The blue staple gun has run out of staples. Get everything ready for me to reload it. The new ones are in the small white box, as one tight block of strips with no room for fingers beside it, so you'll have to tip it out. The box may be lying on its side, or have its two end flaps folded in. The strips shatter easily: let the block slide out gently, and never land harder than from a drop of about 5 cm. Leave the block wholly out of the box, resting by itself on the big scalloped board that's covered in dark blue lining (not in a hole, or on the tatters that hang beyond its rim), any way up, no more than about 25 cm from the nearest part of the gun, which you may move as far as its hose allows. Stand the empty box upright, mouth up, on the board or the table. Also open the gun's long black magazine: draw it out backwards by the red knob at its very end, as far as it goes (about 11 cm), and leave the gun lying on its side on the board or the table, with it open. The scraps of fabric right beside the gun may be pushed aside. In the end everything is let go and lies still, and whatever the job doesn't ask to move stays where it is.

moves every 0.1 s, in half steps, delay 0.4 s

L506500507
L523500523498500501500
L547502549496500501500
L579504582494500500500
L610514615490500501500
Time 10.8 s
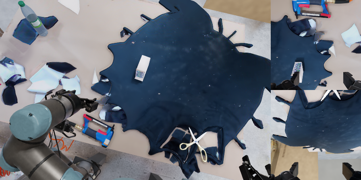C573 R628660229529554579406500535087 L457664291516588544407499536087

L642530646488500501500
L668554672484500502500
L638548638488500501500
L650572652486500502500
L660598659486500502500
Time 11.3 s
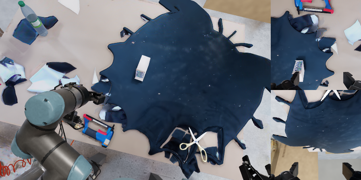C573 R628660229529554579406500535087 L467666302516590541407500536087

L629584628490500501500
L642610639488500501500
L650634643488500501500
L657660650486500502500
L624634617488500503500
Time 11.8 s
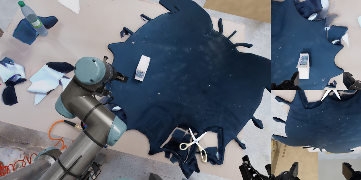C573 R628660229529554579406500535087 L487674322514592535407501536087

L617642609488500503500
L605640595490500503500
L594632584492498502500
L574610565494498502500
L550576544
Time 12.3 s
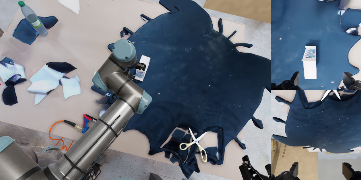C573 R628660229529554579406500535087 L508694343513595529407502536087

L530546525
L516522514
L510510506
L505504503
L505502503
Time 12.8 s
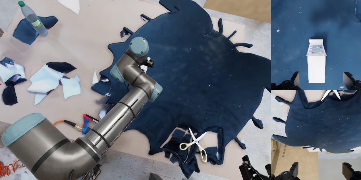C573 R628660229529554579406500535087 L521711354512596525406502535087

L502500501
hold
hold
hold
hold
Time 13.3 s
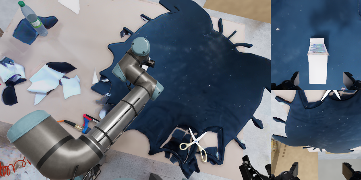C573 R628660229529554579406500535087 L522713355512596525406502535087

L507534511
L521612530
L529688546
L527712544
L518672535
L508616521
L503566510
L499534504
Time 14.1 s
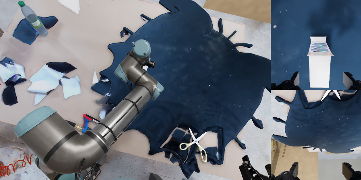C573 R628660229529554579406500535087 L525723359512596525406503535087

L498518501
L498508501
hold
hold
L498496499
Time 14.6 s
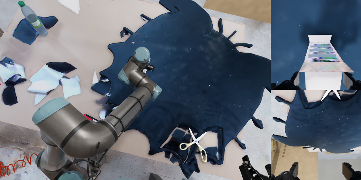C573 R628660229529554579406500535087 L527741362512596525406503535087

L499496498
L499496498
L500494500
L500494500
L501496502
L501496502
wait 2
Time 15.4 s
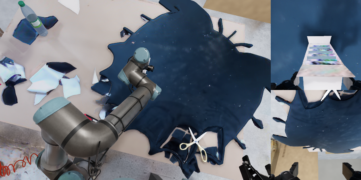C573 R628660229529554579406500535087 L526742362512596525406502535087

L501500502499500498460
L500500500500500500460
L500502500500500500460
hold
L502502499500500500460
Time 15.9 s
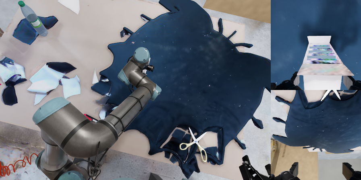C573 R628660229529554579406500535087 L526742362512596525406502535087

L500502500500500500460
L500502500500500500460
L500502500500500500460
hold
hold
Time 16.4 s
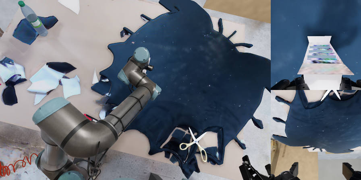C573 R628660229529554579406500535087 L526741362512596525406503535057

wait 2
L500476500
L500452500
L497428466487500504490
L496404435474500509490
L494394402462500513490
L494390381452500515490
L494412402462500513490
L495436431474500509490
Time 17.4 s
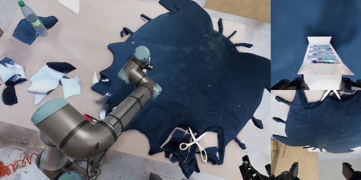C573 R628660229529554579406500535087 L526738361511597523406503535057

L497458459485500504490
L500476479492500502490
L501484489
L501488496
L501492498
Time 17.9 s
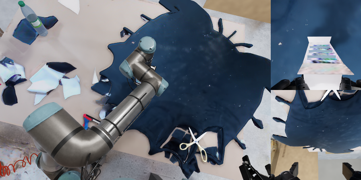C573 R628660229529554579406500535087 L525725347505600504406503534057

L502494499
hold
hold
hold
hold
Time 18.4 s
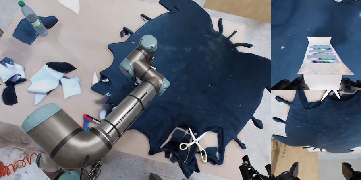C573 R628660229529554579406500535087 L525723345504600501406503534057

hold
L501502496502502499490
L504502478505510496490
L509504450508522492490
L514504417513538486490
L516506386517552481490
L512510356521564478490
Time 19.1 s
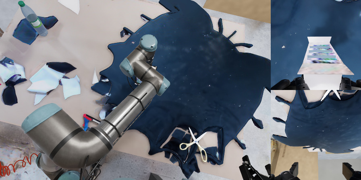C573 R628660229529554579406500535087 L525722345505600502406504534057

L504514333526572474490
L493518317528576474490
L481522312530576473490
L472524315530574475490
L465526329529568477490
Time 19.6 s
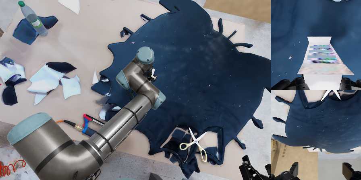C573 R628660229529554579406500535087 L528723330515599508418508556057

L464524354526556480490
L468520391521542486490
L478514427514528490490
L486510458507516496490
L492506477503508497490
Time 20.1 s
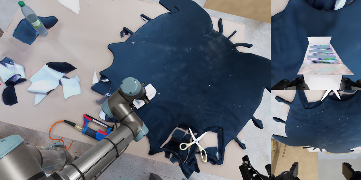C573 R628660229529554579406500535087 L525726306530594514443507582057

L495504489
L496504495
L499502496
hold
hold
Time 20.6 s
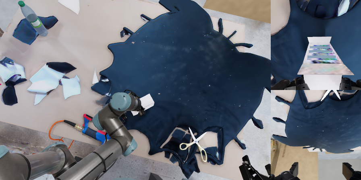C573 R628660229529554579406500535087 L522727295537591516455503589057

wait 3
L502512501503500495490
L505524505507500488490
L507532504508502483490
L512538507511500478490
L515538510513500473490
L513530509515500471490
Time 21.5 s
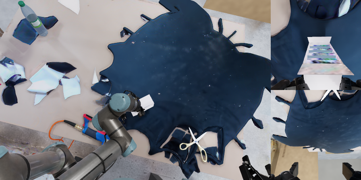C573 R628660229529554579406500535087 L522728295538591516456503590057

L508522506516500469490
L496510499516500467490
L486502494516500467490
L483498492513500472490
L479494491513500473490
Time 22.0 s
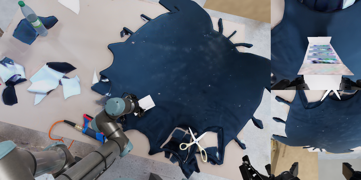C573 R628660229529554579406500535087 L524733296550584522457503590057

L479492491512500476490
L479492491511500478490
L481494491509500481490
L481494493510500483490
L481496493508500483490
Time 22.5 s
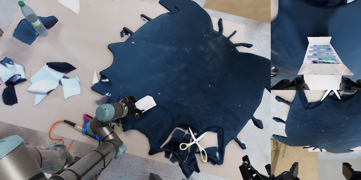C573 R628660229529554579406500535087 L523733295562574527457503590057

L481496493508500485490
L484496494506500486490
L484496494507500488490
L486498495507500488490
L488498495506500490490
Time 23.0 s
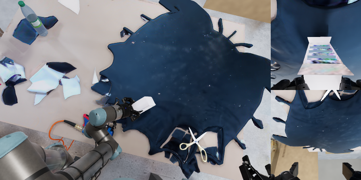C573 R628660229529554579406500535087 L520732294569566530458503590057

L491498496504500491490
L491500496504500493490
L491502496502498493490
L491502496502498493490
L491502496502498493490
